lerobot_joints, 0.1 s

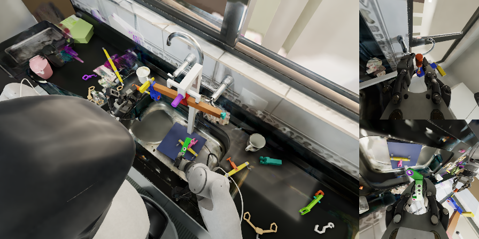R joints -51 -47 50 -129 163 -41 -76, 324 -39 126, 19 58 -80, -40 78 47, 18. L joints 32 -21 14 -112 -14 -56 79, 430 289 219, 89 -11 45, -43 13 89, 16. Camera 149 -174 931, 35 28 -89, 62 -78 0
{"right_j1.pos": -50.6, "right_j2.pos": -47.4, "right_j3.pos": 50.2, "right_j4.pos": -129.5, "right_j5.pos": 163.0, "right_j6.pos": -41.0, "right_j7.pos": -75.7, "right_grip.pos": 15, "left_j1.pos": 31.8, "left_j2.pos": -21.0, "left_j3.pos": 14.2, "left_j4.pos": -111.7, "left_j5.pos": -14.3, "left_j6.pos": -55.9, "left_j7.pos": 78.8, "left_grip.pos": 14}

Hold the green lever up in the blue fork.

{"right_j1.pos": -51.0, "right_j2.pos": -51.1, "right_j3.pos": 49.6, "right_j4.pos": -127.5, "right_j5.pos": 163.6, "right_j6.pos": -41.6, "right_j7.pos": -74.3, "right_grip.pos": 0, "left_j1.pos": 32.0, "left_j2.pos": -21.0, "left_j3.pos": 13.8, "left_j4.pos": -111.7, "left_j5.pos": -14.5, "left_j6.pos": -55.9, "left_j7.pos": 78.4, "left_grip.pos": 0}
